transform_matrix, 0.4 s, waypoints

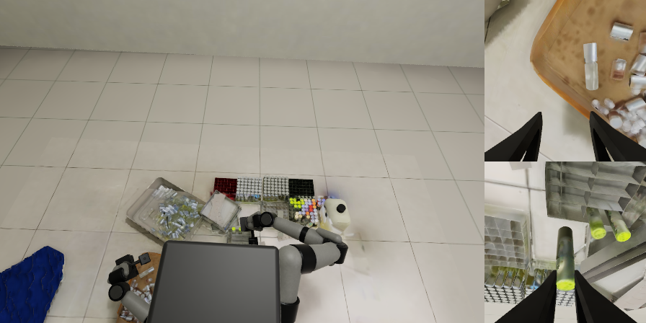R 369 -49 157, 32 5 -95, -18 98 -1, 16. L 141 485 123, 29 0 -96, -84 -49 -26, 45. Camera -159 -18 1471, 57 2 -82, 5 -100 2
right matrix: -0.931 -0.176 0.319 0.369 -0.169 0.984 0.050 -0.049 -0.323 -0.008 -0.946 0.157; gripper: 0.016
left matrix: 0.463 -0.836 0.294 0.141 -0.874 -0.485 -0.003 0.485 0.145 -0.255 -0.956 0.123; gripper: 0.045

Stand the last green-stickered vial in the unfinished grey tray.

right matrix: -0.930 -0.205 0.305 0.363 -0.193 0.979 0.067 -0.042 -0.312 0.003 -0.950 0.141; gripper: 0.010
left matrix: 0.474 -0.828 0.298 0.140 -0.868 -0.497 0.000 0.486 0.148 -0.259 -0.954 0.122
